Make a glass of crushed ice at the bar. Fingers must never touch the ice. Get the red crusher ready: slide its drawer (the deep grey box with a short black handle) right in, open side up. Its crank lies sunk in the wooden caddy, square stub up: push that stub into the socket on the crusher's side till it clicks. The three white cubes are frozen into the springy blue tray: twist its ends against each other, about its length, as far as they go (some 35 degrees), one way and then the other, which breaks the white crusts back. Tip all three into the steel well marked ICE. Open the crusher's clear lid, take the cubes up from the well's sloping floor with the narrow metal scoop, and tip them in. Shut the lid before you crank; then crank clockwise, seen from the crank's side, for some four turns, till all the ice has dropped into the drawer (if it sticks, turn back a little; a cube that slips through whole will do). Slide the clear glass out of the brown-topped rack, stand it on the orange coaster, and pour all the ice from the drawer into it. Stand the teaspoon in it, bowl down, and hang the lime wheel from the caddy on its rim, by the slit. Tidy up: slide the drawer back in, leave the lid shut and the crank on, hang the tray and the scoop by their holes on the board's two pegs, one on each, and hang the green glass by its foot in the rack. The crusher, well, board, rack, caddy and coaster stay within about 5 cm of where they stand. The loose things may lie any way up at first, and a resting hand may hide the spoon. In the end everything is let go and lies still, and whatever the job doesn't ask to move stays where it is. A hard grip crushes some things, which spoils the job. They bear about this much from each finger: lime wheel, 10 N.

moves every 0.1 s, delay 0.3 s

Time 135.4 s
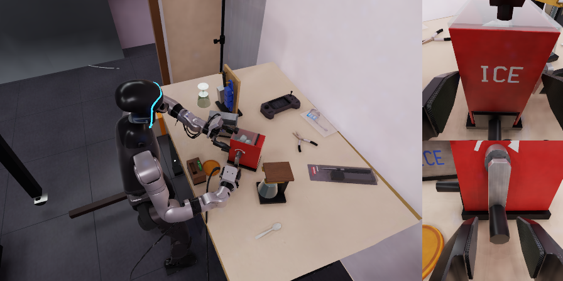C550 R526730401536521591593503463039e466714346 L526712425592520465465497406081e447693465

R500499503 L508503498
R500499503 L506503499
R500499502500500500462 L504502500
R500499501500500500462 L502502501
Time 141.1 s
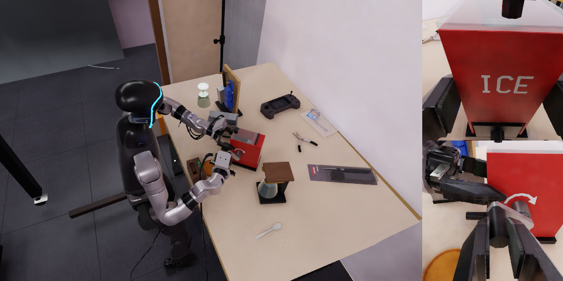C550 R521710404533521592594502466017e468712343 L529713425592521466465498406070e450694463

R530517487500503502490
R527523489
R517528493
R513534495
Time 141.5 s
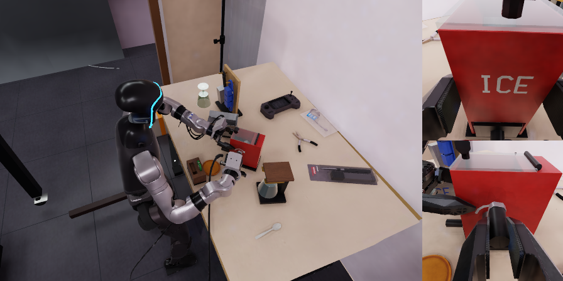C550 R533710399536520591593502463017e474709344 L529713425592521466465498406070e450694463

R505537498
R498539501
R496526502
R492521504
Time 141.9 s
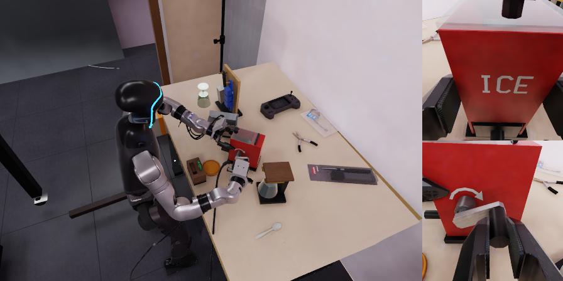C550 R536718398536519591593501463017e475710346 L529713425592521466465498406070e450694463

R487523505499500503490
R485524506499500504490
R489516505499499503490
R490511505
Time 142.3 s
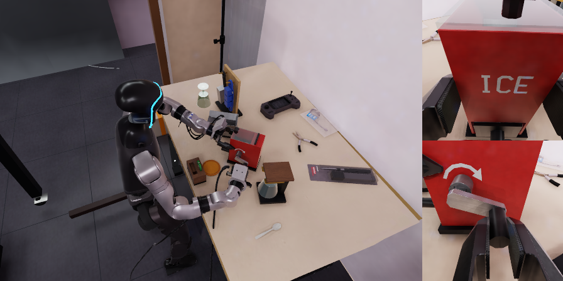C550 R535724398538518591592500462017e473711348 L529713425592521466465498406070e450694463

R492506504
R490506504
R491505504
R491505504
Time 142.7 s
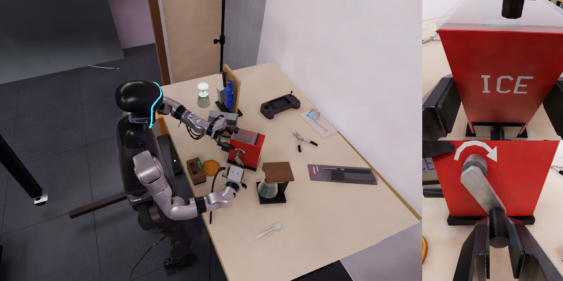C550 R530728400536519591593502463017e470713348 L529713425592521466465498406070e450694463

R491505504
R491505504
R493505504
R493505504
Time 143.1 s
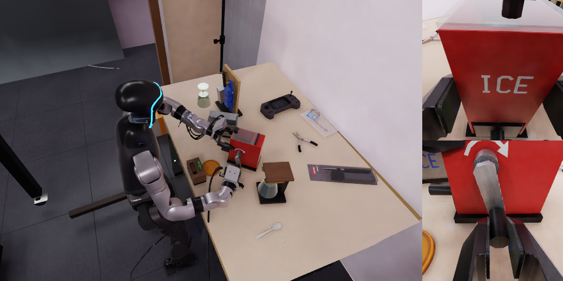C550 R529729401538519591592501461017e468714348 L529713425592521466465498406070e450694463

R494505503
R494505503
R495505503
R495505503
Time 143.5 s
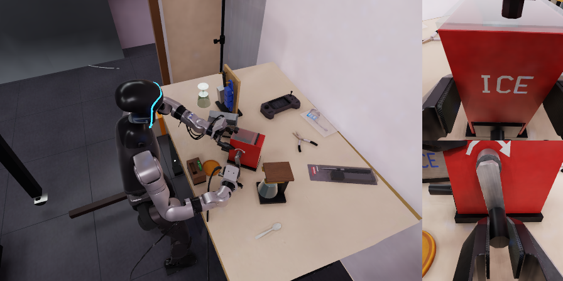C550 R528729401538519590592501461017e467714348 L529713425592521466465498406070e450694463

R495504503
R496504502
R497503501
R497503501
R497503501
R498503501
R498503501
R498503501
R488500505
R479497509
R475489510
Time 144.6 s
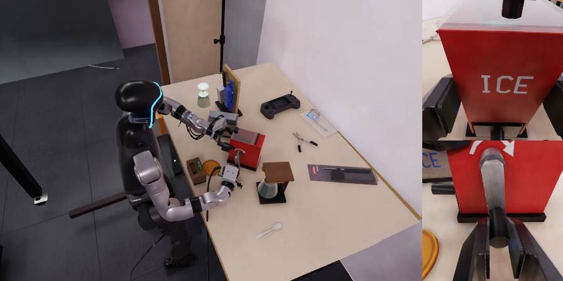C550 R528729401537519591592501462017e466715347 L529713425592521466465498406070e450694463

R477482509
R483475507
R489471505
R496467502
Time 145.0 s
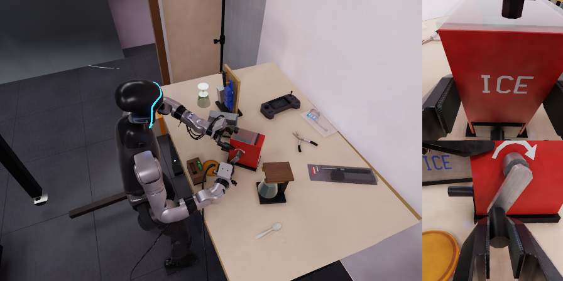C550 R519726404537521591593502462017e462715346 L529713425592521466465498406070e450694463

R502464500
R513467496
R520469493
R528475490502502498490
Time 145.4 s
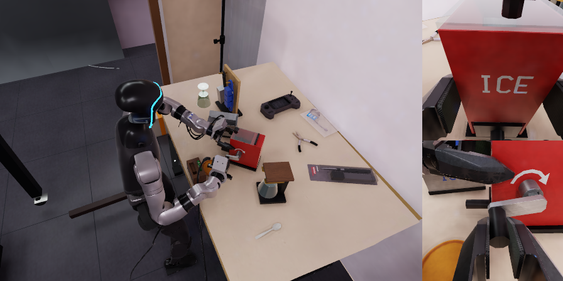C550 R517718405535523591593503464017e462714344 L529713425592521466465498406070e450694463

R533482488502503498490
R535495486501504500490
R537503485501505500490
R537513484500506500490 L500500498
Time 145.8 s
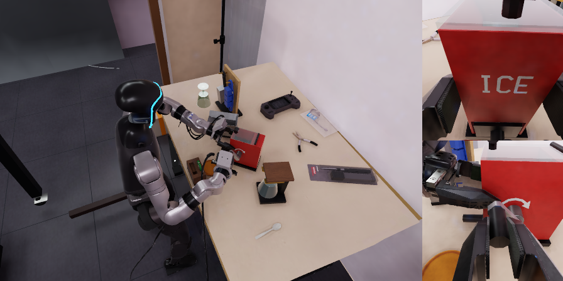C550 R522709403531521593595502467017e469712344 L529713425592521466466498406070e450694463

R533522486499505501490 L500500498
R521528490499503501490 L500500498
R514531493 L500500498
R505531497
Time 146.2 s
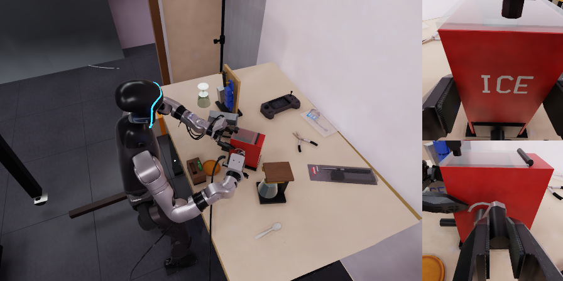C550 R534712399536520591593502463017e474710345 L530713425592521467466498406070e450694463

R498530500
R491528503
R484529506
R478520508
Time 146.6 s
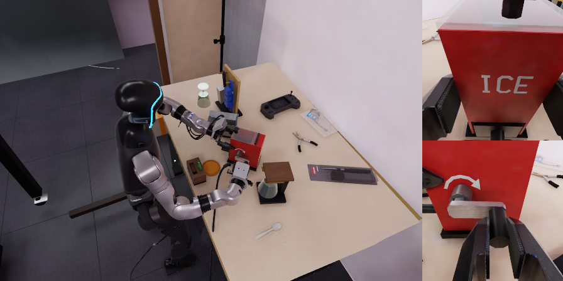C550 R536721398537519591593501463017e473711347 L530713425592521466466498406070e450694463

R478511508
R480501507498502498490
R477496508
R478489508
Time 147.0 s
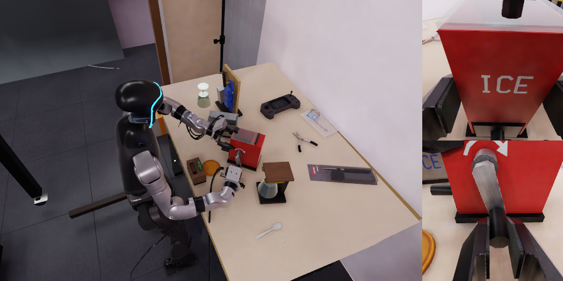C550 R527729402534519592593503464017e468714348 L530713425592521466466498406070e450694463

R480483508
R485477506
R488470505
R496467502
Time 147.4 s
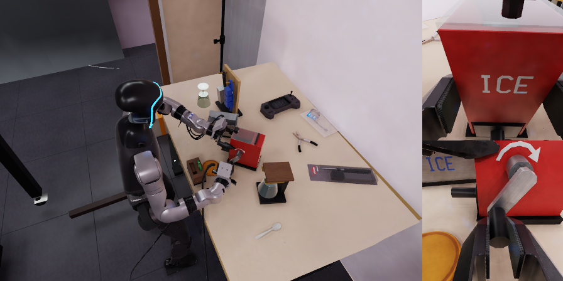C550 R519726404537522590592502462017e462715346 L530713425592521466465498406070e450694463

R502464500
R512467495
R520469493502502499490
R527476490502502499490
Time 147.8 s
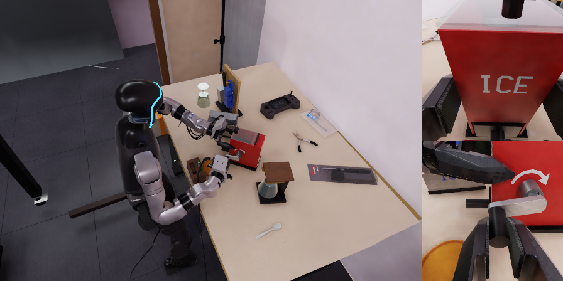C550 R517717405534523591593503464017e463714344 L530713425592521466465498406070e450694463

R533483487502503499490
R535495486502503500490
R537502485501505500490
R536513485500506500490
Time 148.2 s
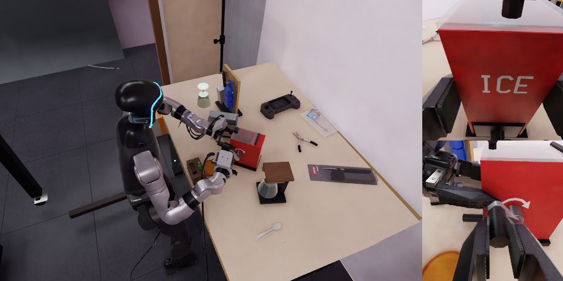C550 R523709403531521593595502468017e470711344 L530713425592521466465498406070e450694463

R531521487499505501490
R521528490
R514530493
R505531497
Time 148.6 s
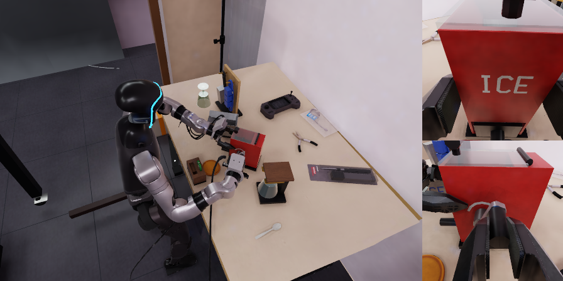C550 R534711399536520591593502463017e474710345 L530713425592521466466498406070e450694463

R498530500
R498521500
R492520502
R490516503
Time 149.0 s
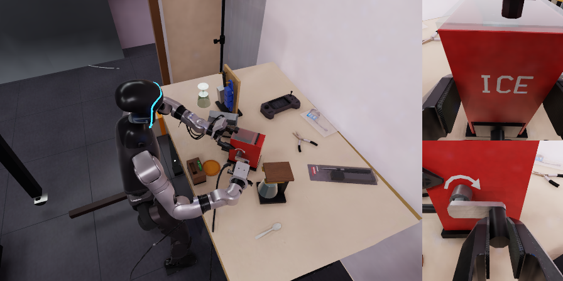C550 R536721398536519591593501463017e474711348 L530713425592521466465498406070e450694463

R489515503
R496507501
R500502500500503497490
R497502501
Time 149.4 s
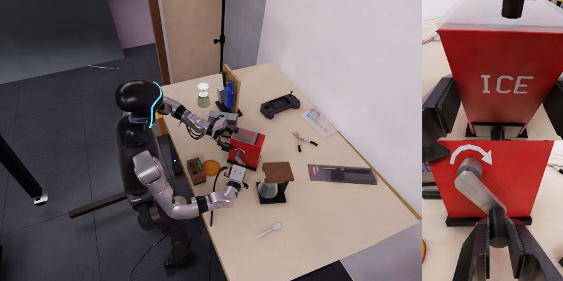C550 R531728400533521592594505465017e471713349 L530713425592521466465498406070e450694463

R496502501
R497501501
R497501501
R496502501
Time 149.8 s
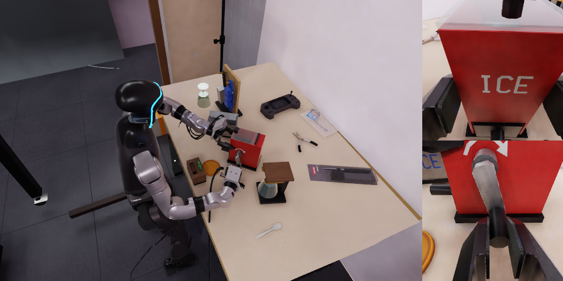C550 R528729401534519592593503464017e468714349 L530713425592521466465498406070e450694463

R496502501
hold
R501501499
R503501498
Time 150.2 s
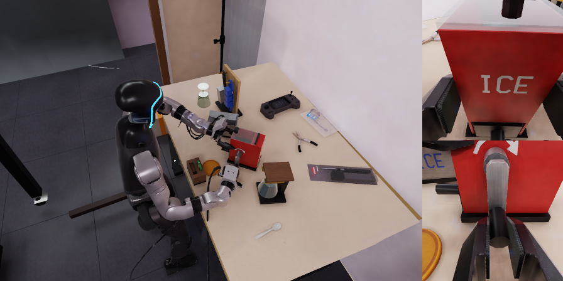C550 R526729402535519592593502464017e467715348 L530713425592521466465498406070e450694463

R503501498
R503502498
R503501498
R503502498
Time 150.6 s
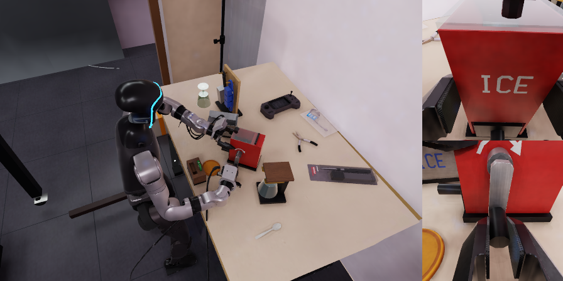C550 R526729402536519591593502463017e466715348 L530713425592521466465498406070e450694463

R502502498
R502501499
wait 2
R501501500
R502501501
R502501503
R502501503
R502500503
R501500503
R501499502
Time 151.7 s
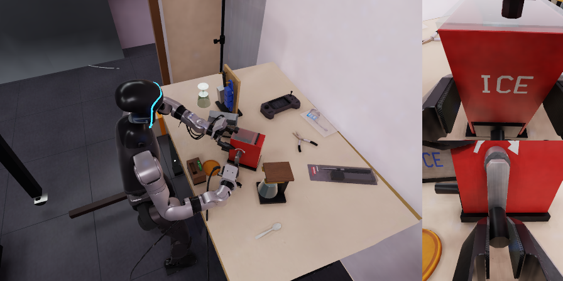C550 R527729402536520591593502463017e466715348 L530713425592521466465498406070e450694463

R501499502
R501499502
R501499502
R501499502
R501499502
R501499502500500500522 L500500499499500500514
R501499502500500500522 L500500499499500500512
R501498501501500500518 L500500499499500500510
R502497499 L501500504
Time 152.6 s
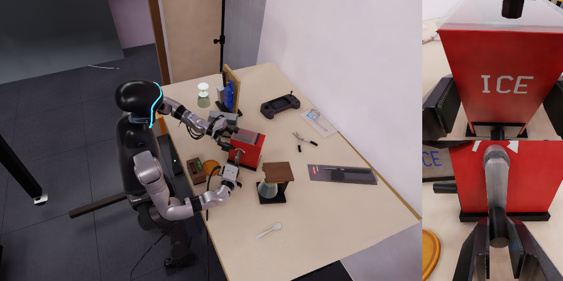C550 R527730403536521591593502463020e467715349 L530713425592521466465498406071e450694463

R502497499 L501500504
R502497499 L501500503
R501498499 L501500503
R494495484 L487497508
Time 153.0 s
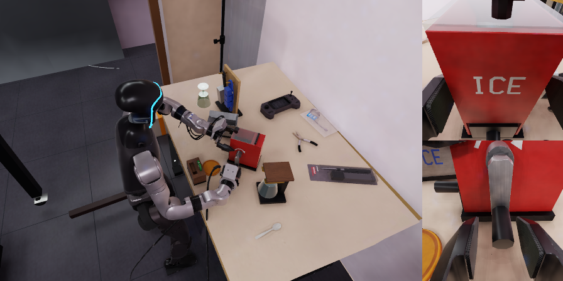C550 R527730403536521591593503463038e467715349 L529713424591520464464498407081e450694463

R488492470 L473494514
R487487467492496501500 L465491523500500499500
R491483472484493502500 L466490529500502497500
R496483478472491500500 L469490539500504494500
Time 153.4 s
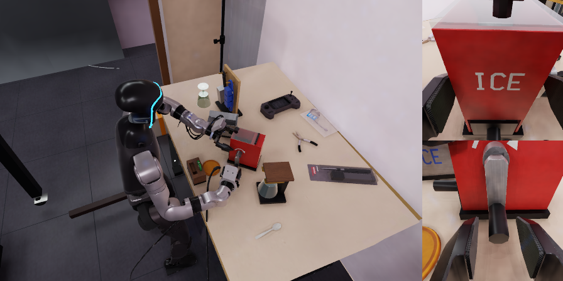C550 R525729396536523590593502463038e466713344 L523712427591520464464497407081e444692467

R498487481465491499500 L472491546500506491500
R501490483460493495500 L474490552500507489500
R503495483459495491500 L474490556502506489500
R505499482460497487500 L474490558502505490500
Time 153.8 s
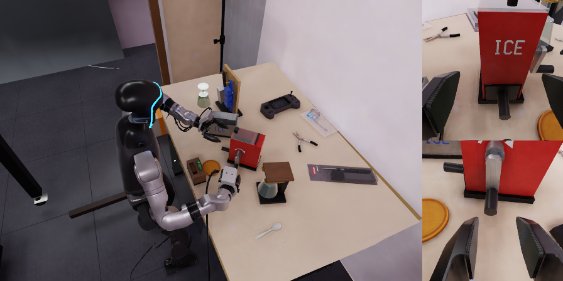C550 R525722389528547584596490473038e469705336 L513710438590516459459498409081e433688472

R508499481461498484500 L473491560501505490500
R510500480462498480500 L473492562501504490500
R513499480462499478500 L472492564502503491500
R515499481463498475500 L482495545502501494500
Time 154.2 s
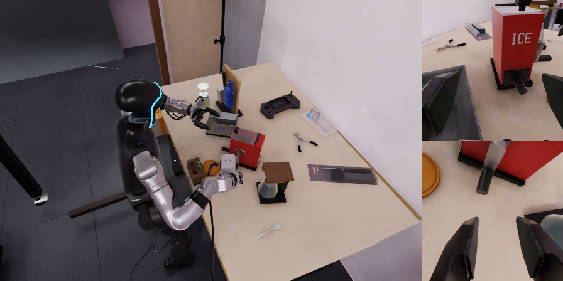C550 R527718384535578551593462495038e480691333 L502707456585503448448504415081e426687473

R516498481464498473500 L491497528501498498500e498507498
R517499481465496472500 L496499514501497500500
R519497482466495471500 L498501510501497502500
R520496483467493470500 L499502508502497502500
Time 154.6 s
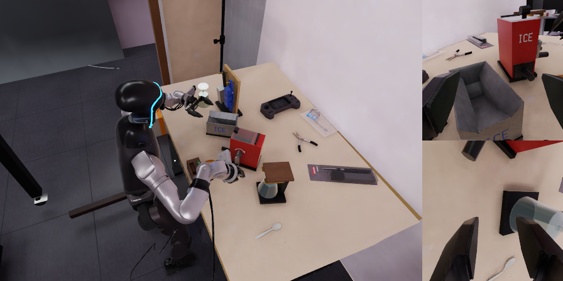C550 R531716380557580519577440522038e486683335 L497705468583496445445509417081e425689472

R521494486468491469500 L498504508501497503500
R522493488470489469500 L498504506501498502500
R523491491471487468500 L499503504
R523490493472484468500 L499501503
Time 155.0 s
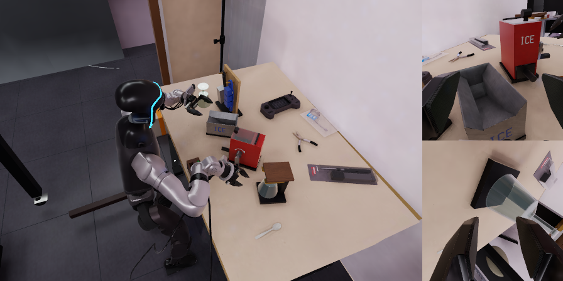C550 R536714377580559500550432555038e490680339 L496705469584497445446509416081e425690472

R523487497473481467500e496511497
R522488498473479468500e493512494
R520489500473478469500
R519487501474477469500
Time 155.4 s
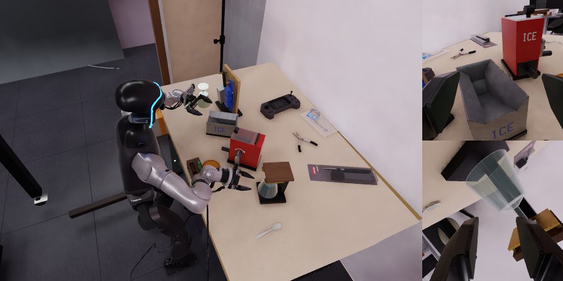C550 R542713375595532502519441579038e490681340 L496706470584498446447509416081e425690472

R516489500474476470500
R512491498473475472500
R510492498473474474500
R506494497481483483500
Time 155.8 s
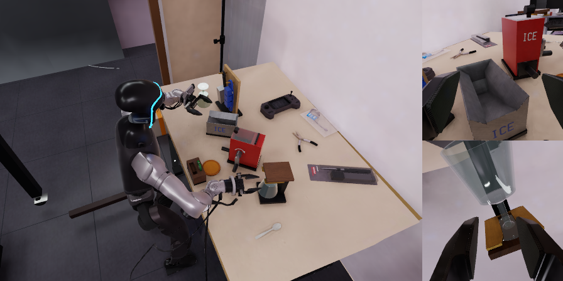C550 R547712375597502524478468592038e488685339 L496705470584498446447509416081e425690472

R504495496491493491500
R503495495498500496500
R503496494499501497500
R503496495499502497500
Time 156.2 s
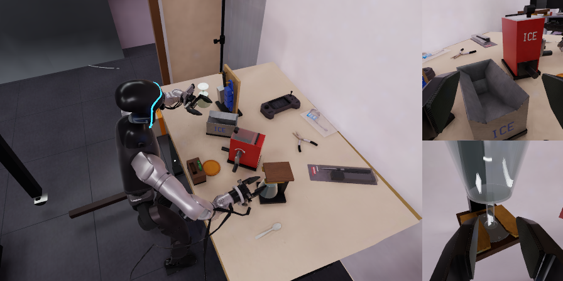C550 R548711376587491548452496587038e487687339 L496705470584498447447509416081e425690472

R503496495
R502497497
R501498499
hold
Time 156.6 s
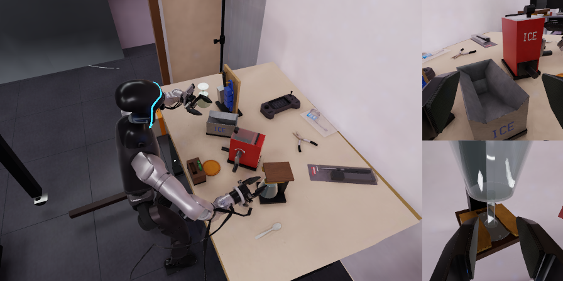C550 R549711375588489547453497588038e487687339 L496705470584498447447509416081e425690472

hold
hold
hold
R508499504
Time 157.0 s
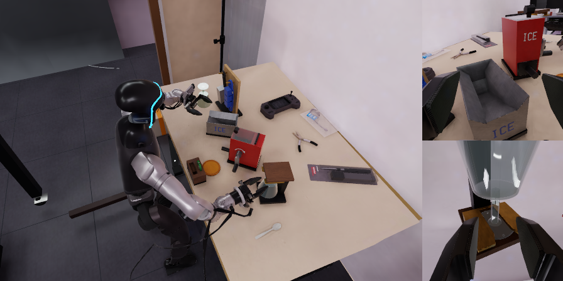C550 R549710375588489546453498588038e487688339 L496705470584498447447509416081e425690472

R515498507500499500500
R519498507
R518497503
R515497502
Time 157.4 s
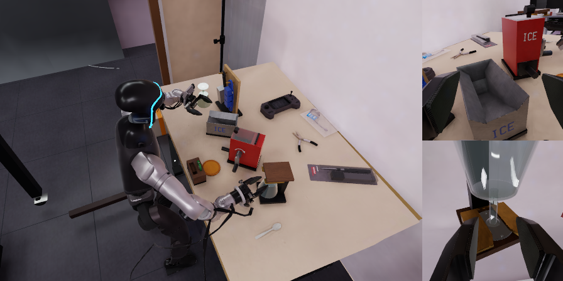C550 R552710377587489548452498588038e488688340 L496705470584498447447509416081e425690472

R511497501
R510497501
R509497502
R510497503
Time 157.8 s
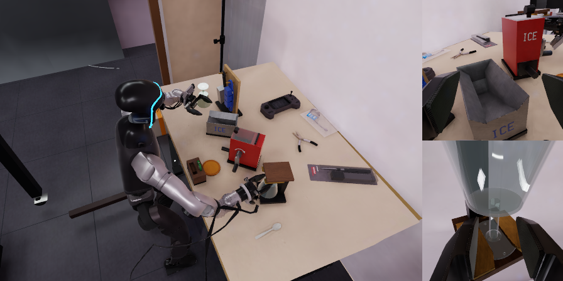C550 R556710378587489548452498588038e489690343 L496705470584498447447509416081e425690472

R510497503501500500500
R509497502
R506497500
R504497499
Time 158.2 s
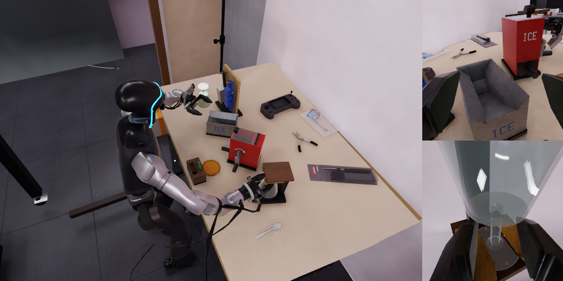C550 R558710380587489548451498587038e490690344 L496705470584498447447509416081e425690472

R502497500501500500462
R502497500501500500462
R502498500501500500476
R501500499500500501491
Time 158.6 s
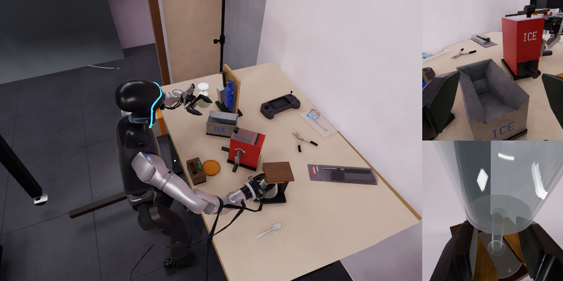C550 R559709380587488548451498587017e490691345 L496705470584498447447509416081e425690472

R501499499500501500490
R501500500500500500490
hold
hold
